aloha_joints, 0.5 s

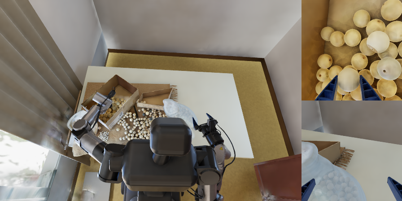R joints 30 -13 -29 -132 96 -46 32, 334 -305 236, 92 29 -28, 31 -95 2, 101. L joints -46 59 -49 -71 -129 -56 -86, 501 427 72, 39 20 -90, -44 -82 -37, 28. Camera -102 42 1315, 46 0 -89, 2 -100 1
[-0.795, 1.033, -0.850, -1.235, -2.249, -0.980, -1.504, 0.28, 0.530, -0.224, -0.500, -2.310, 1.672, -0.802, 0.565, 1.00]

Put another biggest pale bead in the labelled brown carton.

[-0.790, 1.026, -0.847, -1.221, -2.250, -0.975, -1.494, 0.24, 0.530, -0.224, -0.500, -2.310, 1.672, -0.802, 0.565, 1.00]
